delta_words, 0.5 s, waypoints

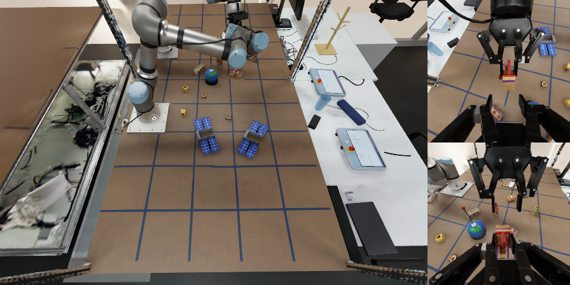R 148 712 1021, -21 69 69, 96 1 28, 31. L 138 692 1090, 13 89 -43, -96 0 -29, 55. Camera 991, -1 87 49, 100 1 0

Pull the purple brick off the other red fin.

R right 0 tipaway 0 close 31 L left 2 down 5 near 22 tipnear 2 open 1
